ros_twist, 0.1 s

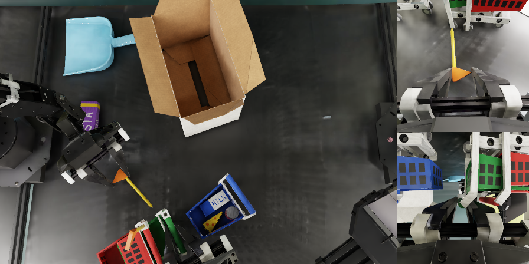R -196 69 129, 73 46 -50, -51 86 5, 11. L -79 209 47, -59 -49 -64, -64 77 1, 33. Camera -165 8 802, 24 3 -97, 1 -100 -3

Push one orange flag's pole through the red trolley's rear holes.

right_twist: {linear: {x: 0.000, y: 0.000, z: 0.000}, angular: {x: 0.00, y: 0.00, z: 0.00}}
right_gripper: {position: 0.000}
left_twist: {linear: {x: 0.005, y: 0.036, z: 0.008}, angular: {x: 0.01, y: 0.03, z: -0.58}}
left_gripper: {position: 0.022}
